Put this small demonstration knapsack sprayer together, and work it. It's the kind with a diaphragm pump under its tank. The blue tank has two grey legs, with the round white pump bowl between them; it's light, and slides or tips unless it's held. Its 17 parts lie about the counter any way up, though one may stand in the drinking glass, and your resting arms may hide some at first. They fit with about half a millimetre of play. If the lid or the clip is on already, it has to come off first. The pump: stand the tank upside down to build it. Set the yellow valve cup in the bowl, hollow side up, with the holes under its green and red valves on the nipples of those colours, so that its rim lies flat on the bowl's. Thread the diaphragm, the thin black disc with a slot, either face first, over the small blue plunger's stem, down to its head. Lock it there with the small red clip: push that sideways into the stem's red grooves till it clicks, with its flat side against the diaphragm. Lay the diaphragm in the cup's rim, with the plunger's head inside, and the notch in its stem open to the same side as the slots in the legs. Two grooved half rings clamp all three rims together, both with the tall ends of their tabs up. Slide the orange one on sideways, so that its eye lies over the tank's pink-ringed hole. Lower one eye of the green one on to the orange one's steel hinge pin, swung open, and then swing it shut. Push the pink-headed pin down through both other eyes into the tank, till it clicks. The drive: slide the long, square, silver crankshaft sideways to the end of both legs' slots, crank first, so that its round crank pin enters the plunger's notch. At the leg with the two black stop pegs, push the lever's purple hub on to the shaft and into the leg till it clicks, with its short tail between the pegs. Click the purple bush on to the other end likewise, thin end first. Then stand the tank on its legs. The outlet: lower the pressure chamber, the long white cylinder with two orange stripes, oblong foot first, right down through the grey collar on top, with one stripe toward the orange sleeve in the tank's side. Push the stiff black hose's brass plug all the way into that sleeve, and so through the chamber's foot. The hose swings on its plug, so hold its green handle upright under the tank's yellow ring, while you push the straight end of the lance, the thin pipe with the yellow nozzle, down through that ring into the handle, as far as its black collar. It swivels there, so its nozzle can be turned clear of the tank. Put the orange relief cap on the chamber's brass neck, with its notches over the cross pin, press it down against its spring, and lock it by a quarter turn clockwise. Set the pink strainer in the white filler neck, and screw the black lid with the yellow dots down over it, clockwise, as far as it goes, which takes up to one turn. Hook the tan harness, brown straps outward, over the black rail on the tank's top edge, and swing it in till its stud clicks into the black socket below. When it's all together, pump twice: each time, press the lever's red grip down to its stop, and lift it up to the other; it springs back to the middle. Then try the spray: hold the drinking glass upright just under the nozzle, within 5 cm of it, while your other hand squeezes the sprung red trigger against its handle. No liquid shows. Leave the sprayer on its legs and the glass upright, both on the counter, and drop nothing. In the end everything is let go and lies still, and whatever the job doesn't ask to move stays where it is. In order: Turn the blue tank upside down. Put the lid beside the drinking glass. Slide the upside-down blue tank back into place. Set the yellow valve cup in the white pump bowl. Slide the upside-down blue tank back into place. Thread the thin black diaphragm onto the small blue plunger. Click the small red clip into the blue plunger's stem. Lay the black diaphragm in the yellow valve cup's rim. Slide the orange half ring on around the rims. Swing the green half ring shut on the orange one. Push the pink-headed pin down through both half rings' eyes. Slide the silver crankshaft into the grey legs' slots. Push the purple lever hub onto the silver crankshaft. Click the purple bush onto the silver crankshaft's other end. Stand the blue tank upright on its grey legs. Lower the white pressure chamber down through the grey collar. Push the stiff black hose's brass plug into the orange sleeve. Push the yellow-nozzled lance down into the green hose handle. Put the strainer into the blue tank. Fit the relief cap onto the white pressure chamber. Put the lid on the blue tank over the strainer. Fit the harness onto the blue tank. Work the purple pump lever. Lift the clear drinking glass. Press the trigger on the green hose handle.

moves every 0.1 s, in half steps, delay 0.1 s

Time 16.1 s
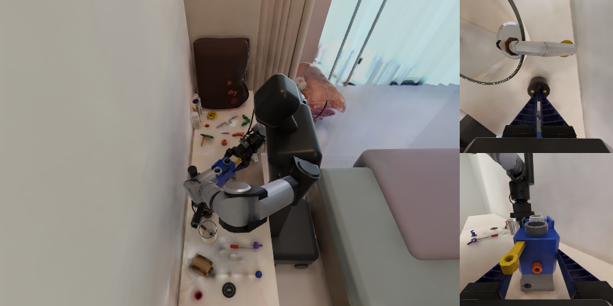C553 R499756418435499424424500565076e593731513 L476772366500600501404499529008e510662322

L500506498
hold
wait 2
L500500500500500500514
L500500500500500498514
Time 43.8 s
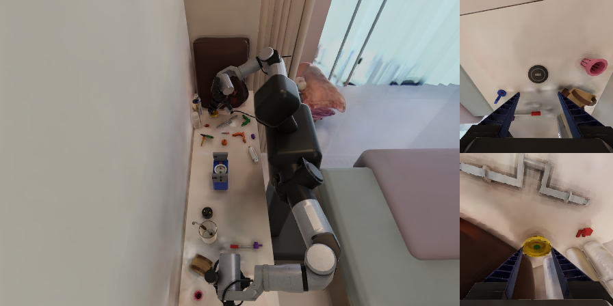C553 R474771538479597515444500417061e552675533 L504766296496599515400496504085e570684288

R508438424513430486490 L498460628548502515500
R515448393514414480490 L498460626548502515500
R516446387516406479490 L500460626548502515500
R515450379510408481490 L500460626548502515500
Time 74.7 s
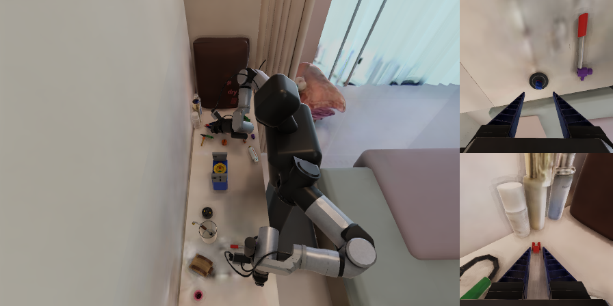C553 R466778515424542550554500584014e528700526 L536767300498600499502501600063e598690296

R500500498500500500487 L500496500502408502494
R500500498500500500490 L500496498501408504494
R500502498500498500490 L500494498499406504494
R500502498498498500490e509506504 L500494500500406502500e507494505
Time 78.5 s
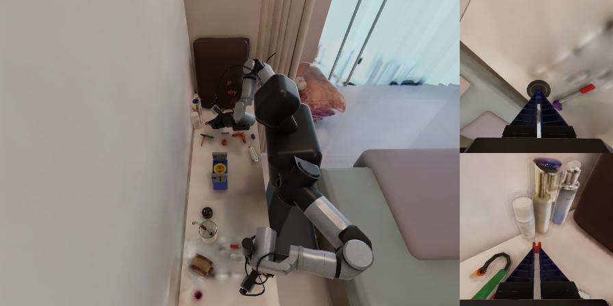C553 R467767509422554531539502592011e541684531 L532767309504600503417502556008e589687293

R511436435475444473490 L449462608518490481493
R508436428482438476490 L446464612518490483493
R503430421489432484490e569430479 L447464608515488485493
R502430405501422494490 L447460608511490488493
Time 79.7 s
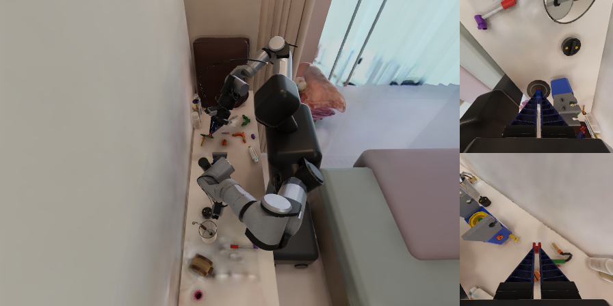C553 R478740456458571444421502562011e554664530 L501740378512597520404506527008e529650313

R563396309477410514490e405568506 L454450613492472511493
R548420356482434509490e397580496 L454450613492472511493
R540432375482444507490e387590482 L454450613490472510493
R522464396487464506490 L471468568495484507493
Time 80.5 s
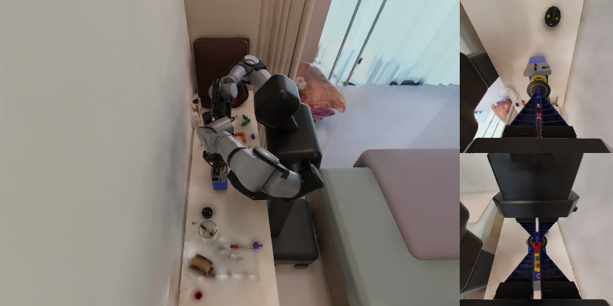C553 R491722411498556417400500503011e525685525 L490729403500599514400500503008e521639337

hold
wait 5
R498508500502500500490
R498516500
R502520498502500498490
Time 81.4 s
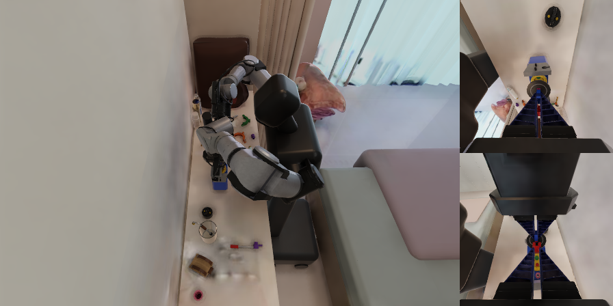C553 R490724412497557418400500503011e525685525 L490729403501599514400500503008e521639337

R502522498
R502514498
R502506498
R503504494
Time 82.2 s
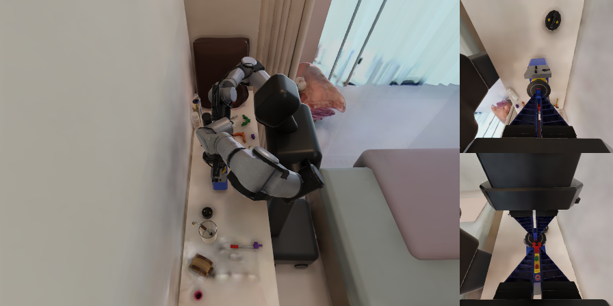C553 R490727409497557418400500504011e523687524 L490729403501599513400501503008e521639337

R504502489492498498490 L499498504
R503502484492500498490 L501496506
R503500482 L500496510
R504500480 L500494512
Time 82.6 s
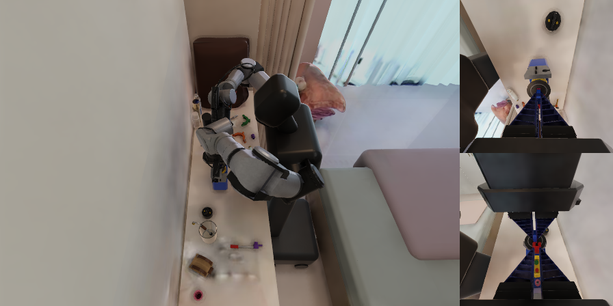C553 R490728408497555416400501504011e522688523 L490730401501599511400501503008e521639337

R504498478 L501492516
R505496483 L500492520506500501493
R505496487 L499490524508500502493
R504494489 L500490522508502502493
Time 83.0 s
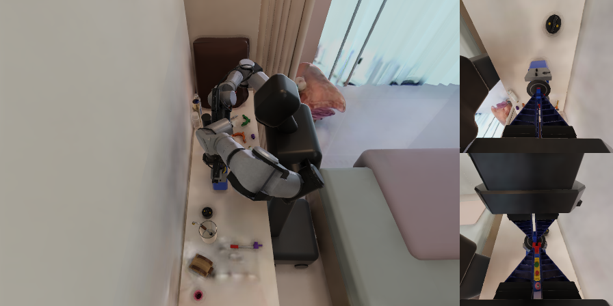C553 R490728406497555417400501504011e521689522 L490730400502599510400501503008e521639337

R504494489 L500490522508502502493
R504494491 L499488524507500503493
R504494491 L499488524506500503493
R504494491 L499488524506500503493
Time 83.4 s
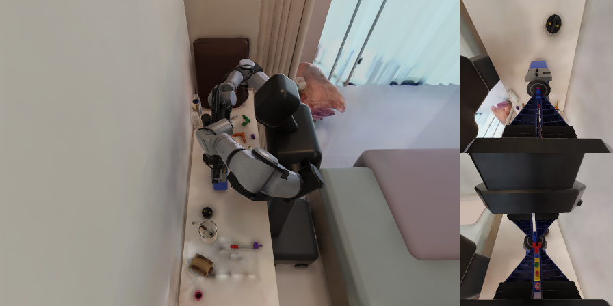C553 R490728406497555417400501504011e521689522 L490731400502599510400501503008e521639337

R504494491 L499488524508500502493
R504492491 L499488524508502502493
R504492491 L499488524508502502493
R504494491 L499490524508500502493
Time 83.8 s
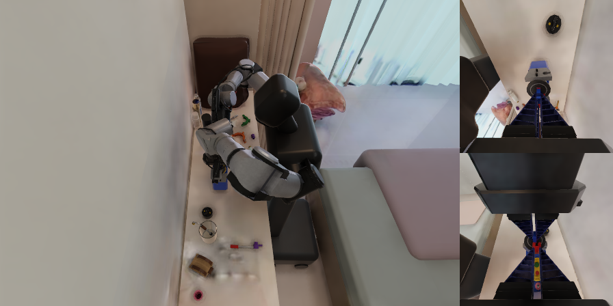C553 R490728406497555417400501504011e521689522 L490731400502599510400501503008e521639337

R504494491 L499490524507500503493
R504492491 L499488524507500503493
R504492491 L499488524508500502493
R504492491 L497488524508500502493
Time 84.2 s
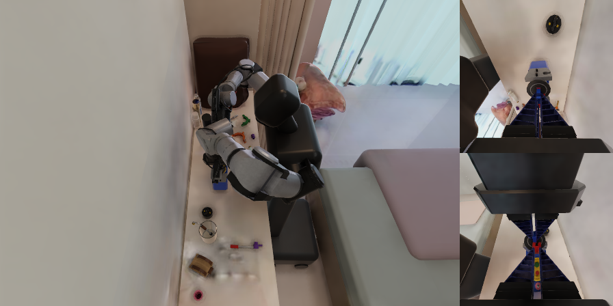C553 R490728406497555417400501504011e521688522 L490731400502599510400501502008e521639337

R504492491 L497488524508500502493
R504492491 L497488524507500503493
R504492491 L497488524507500503493
R504492503500498500490 L497488524507502503493
R504490513502498500490 L497490524508502502493
R504492521504500501490 L498490520506500501493
R504494523504500499490 L498494512
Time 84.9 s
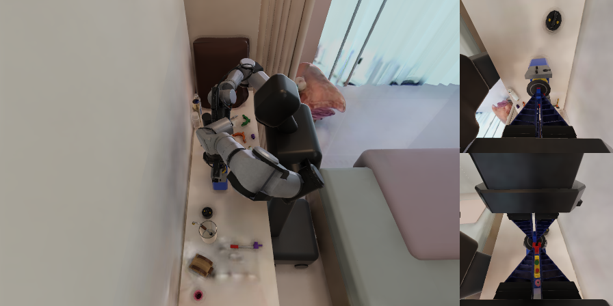C553 R490727409497556417400501504011e522687523 L490729403501599513400501503008e521639337

R505498515 L499498504
R501500506
hold
hold
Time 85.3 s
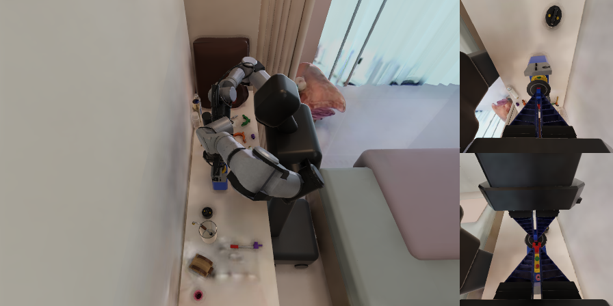C553 R490727411498557418400501503011e524687524 L490729403501599514400501503008e521639337

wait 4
R502504500494500501490
R504504499488500500490
R504506499484502499490
R504506499484502499490
R502504500490502498490
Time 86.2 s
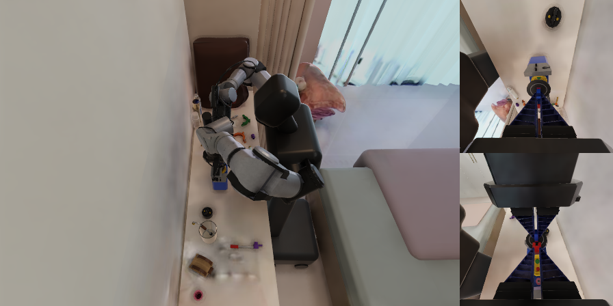C553 R490727410497549413400501504011e527689526 L490729403501599514400501503008e521639337

hold
hold
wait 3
R502502498498498500490
R505504497496498501490
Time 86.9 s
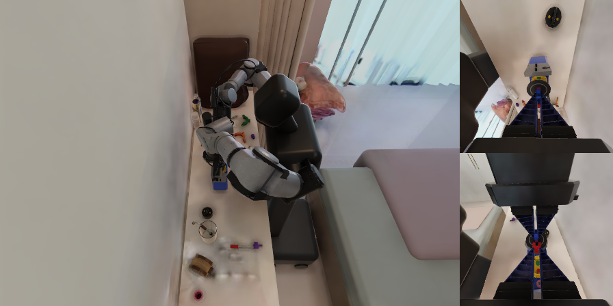C553 R491727410497547412400501504011e528690527 L490729403501599514400501503008e521639337

R503504494
R502504492
R502504492
R502504492
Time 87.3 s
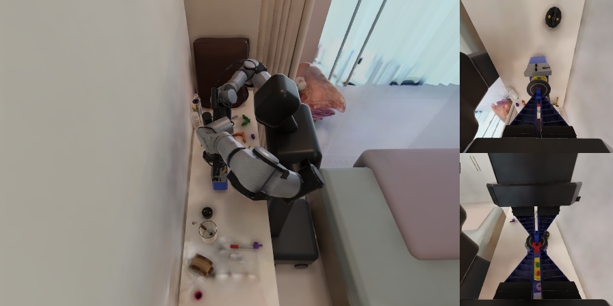C553 R491727409497545411400501504011e528692527 L490729403501599513400501503008e521639337

R500502488496500499490
R501502482492500498490
R502500478494500499490 L501498506
R501498476 L500496512
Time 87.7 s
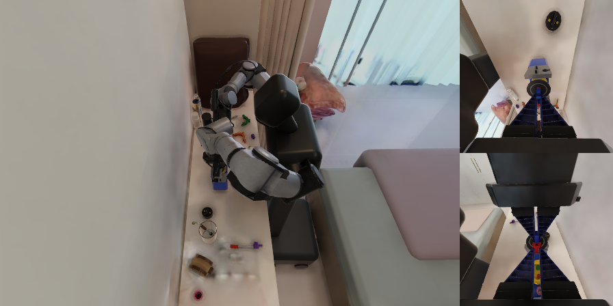C553 R491728407497544410400502504011e527693526 L490730401501599511400501503008e521639337

R501494482 L501492516
R502492488 L500492520506502501493
R500492490 L500492520506502501493
R500492490 L500492520506500501493
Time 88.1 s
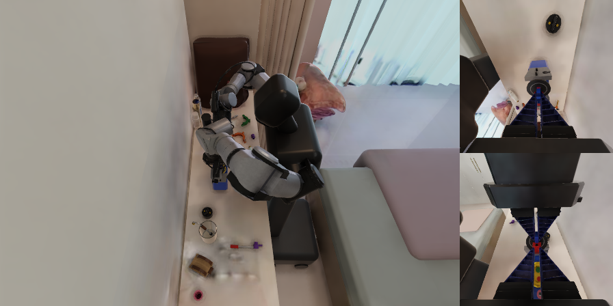C553 R491729406497544410400502504011e526693525 L490730400502599510400501503008e521639337

R500492490 L500490520507500503493
R500490492 L500490520507500503493
R501496496 L500496510
R501496496 L500496510
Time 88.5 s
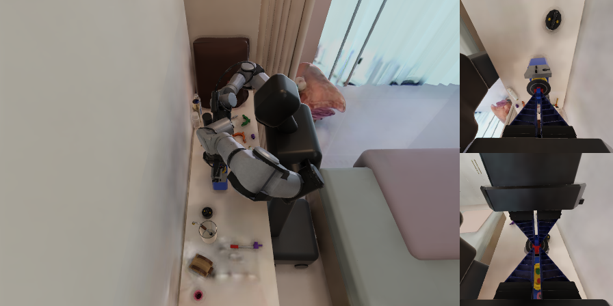C553 R491728405497543410400502504011e525694525 L490730402501599513400500502008e521639337

R501496496 L500496508
R501496496 L500496508
R501496496 L500496508
R501496496 L500496508
R501496496 L500496508
R501496496 L498496508
R501496496 L498496508
R501496496 L500496508
R501498496496500499490 L500496508
R501498496492500498490 L500496508
R501498496490500498490 L498496508
R500500498492502498490
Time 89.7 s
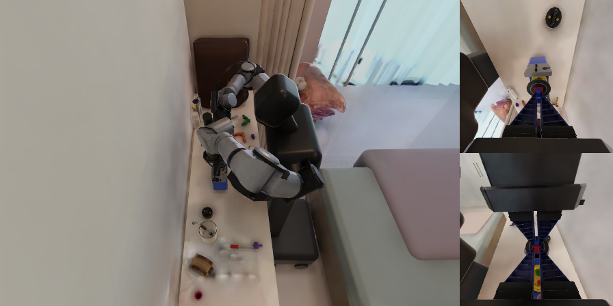C553 R491728405498540408400502503011e526695526 L490729403501599514400500502008e521639337

R500500498492502498490
R500500498492500498490
R501500494494500499490
R500500490 L499498504
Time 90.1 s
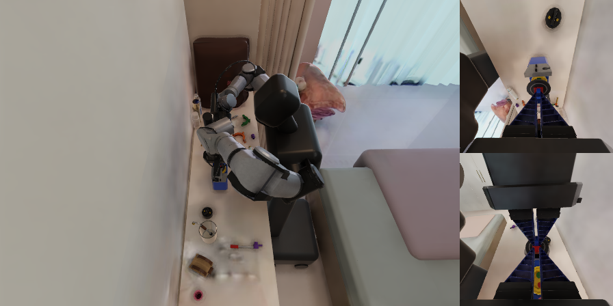C553 R491728405497536407400503504011e527697526 L490729403500599513400500503008e521639337

R500500490 L499498504
R501498494 L499496506
R501498496 L500496508
R501498496 L500496510
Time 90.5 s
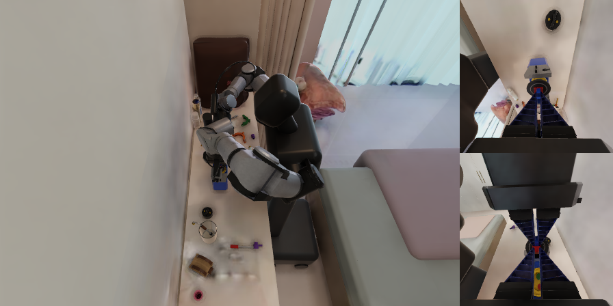C553 R491728404497536407400503504011e527698526 L490730402500599512400500503008e521639337

R501498496 L500496510
R501498496 L500496508
R501498496 L500496508
R501498496 L500496510
R501498496 L500496510
R501498496 L500496508
R501498496 L500496508
R501498496 L500496510
R501498496 L500496510
R501498496 L500496508
R501498496 L500496508
R501498496496500499514 L500496510
R501498496496500499514 L500496510
R501498496498500500511 L499498506
R499494496
R499494496
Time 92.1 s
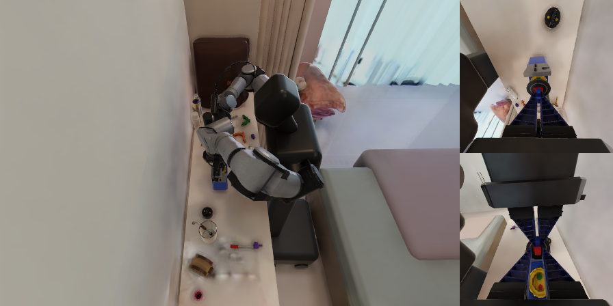C553 R491729404497535406400503504023e529698527 L490729403500599514400500503008e521639337

R499494496
R499494496
R499482528
R500470561
R511504592523510494505 L501514504498546500493
R526542609547518487505e568404527 L505524517500590500493
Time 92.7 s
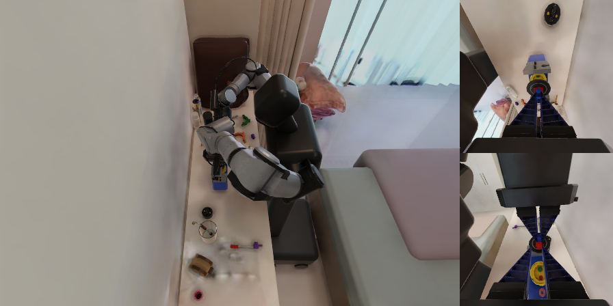C553 R492728415496541409400506507026e536691530 L490729405501599514402499517008e519641338

R540552612554516484507e564400514 L503526527502600500493
R538552609554516484505 L503526527502600500493
R538552611554518484508 L503526527502602500493
R538552611554516484506 L503526527502602500493
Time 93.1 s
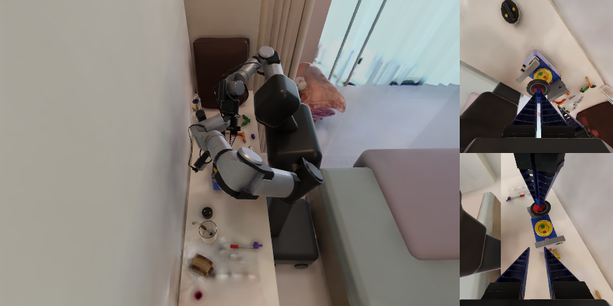C553 R500739439493574433404513523035e546674532 L490734410510599511442496581008e510649344

R540554612554516482507 L503528525502594500493
R538552609554518484505 L503532525502588500493
R538550609554516484508 L503554515502554500493
R538550609554516482505 L503572505500520498493
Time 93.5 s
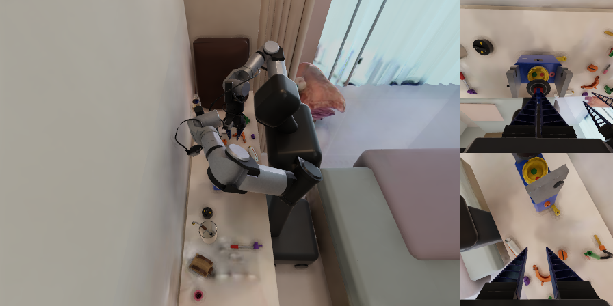C553 R509751464499595469410512541043e548671531 L490741416513599507497493600008e503656352

R537550605554516484507 L505552493498506498493
R539550603552516484505 L507520493
R541552606552516482508e460576498 L503502496
R540552608552516482506e462578495 L503502496
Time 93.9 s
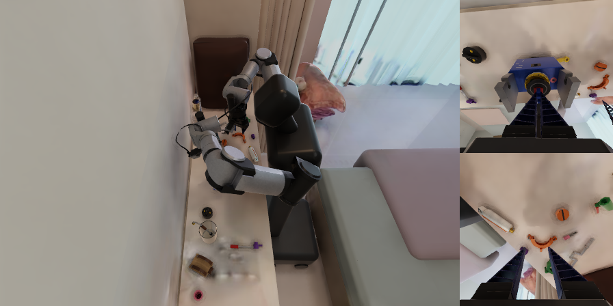C553 R517762488510599509417503556052e541681532 L491747416514599506500494600008e501660353

R525532560529510489500 L503502496
R510510514507502495500 L503502496e494510497
R496500497 L503502496e494510497
R494500497 L503504496
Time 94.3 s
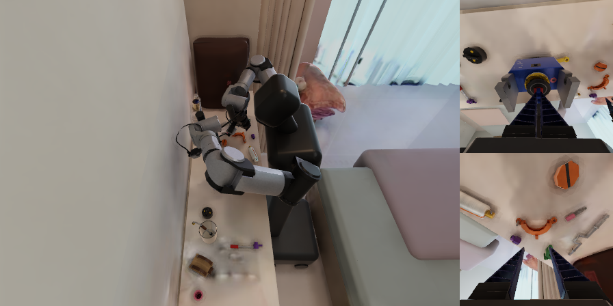C553 R521766495516596522419500559055e538688531 L491747416514599506500494600008e501660353

R494500497 L503502496
R496500497 L503502496
R496500497 L503502496
R496500497 L501502496
R496500497 L501502496
R496500497 L501502496
R496500497 L503504496
L503504496
L503502496
hold
L503502496
L501510496498496500493
L499516496498494500493
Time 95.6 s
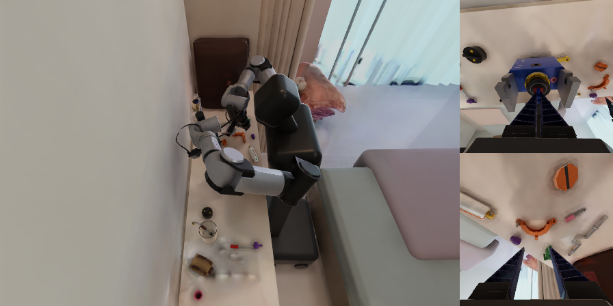C553 R520766495515596521419500559055e538688531 L491747415513599506498494600008e500661353

L501514496
L503508496
L503504496
L503504496
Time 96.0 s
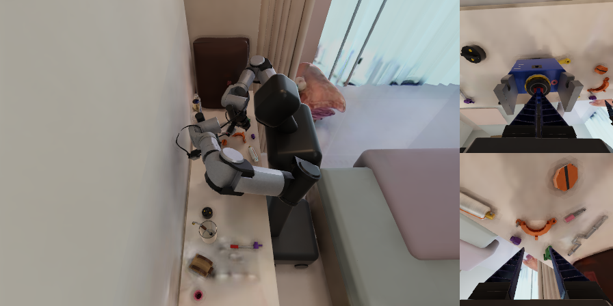C553 R520766495515597521419500559055e538688531 L490749415513599506497494600008e500661353

L503504496
L503504496
L503504496
L502502498
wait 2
L500504498
L500506500
L500508500
L500508500
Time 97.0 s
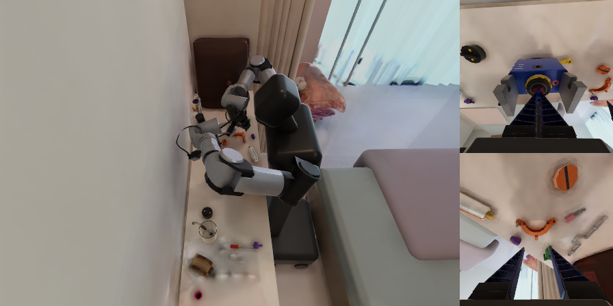C553 R520766495515597521419500559055e537688531 L491750415514599506497495600008e500662353

L500504500
hold
L500500500500500500515
L500500500500500500515
